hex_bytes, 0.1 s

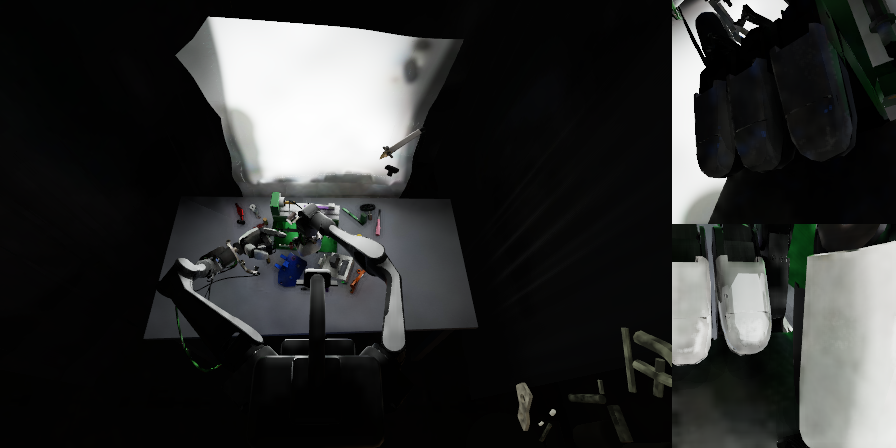R -93 1238 700, 15 57 80, 1 -81 58, 7, tips 40 89 65, 42 54 71, 26 76 4, 40 74 -8, 53 73 -26. L -187 1118 564, 71 -70 -7, 41 33 85, 89, tips 31 -132 73, 32 -18 78, 20 -73 12, 33 -72 -2, 47 -71 -16. Camera 1301, 2 86 51, 100 -2 0

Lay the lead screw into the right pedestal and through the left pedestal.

80A8107F481981F7F1FFF800800800800800800800800800800800800800800800800800800800800800007800800800800800800800800800800800800800800800
